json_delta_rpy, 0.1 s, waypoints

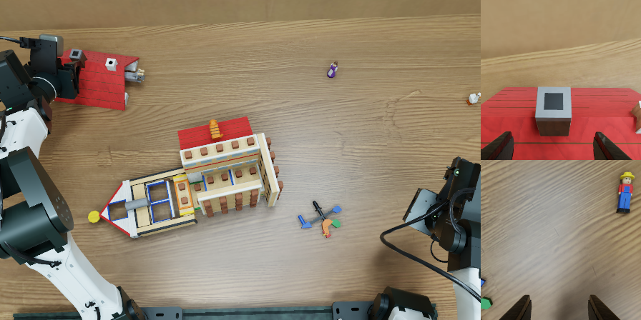R 189 -314 179, 39 -19 -90, -47 -88 -2, 33. L 553 406 123, 85 -15 -51, -18 -98 0, 45. Camera 34 36 906, 34 -1 -94, -3 -100 0

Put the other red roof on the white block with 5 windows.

{"right": {"position": {"x": -1.4, "y": -2.9, "z": -6.0}, "rotation": {"roll": -0.5, "pitch": 1.2, "yaw": -1.1}, "grip": 0.36}, "left": {"position": {"x": 4.3, "y": 3.2, "z": -2.7}, "rotation": {"roll": -0.4, "pitch": -0.4, "yaw": 0.7}, "grip": 0.50}}
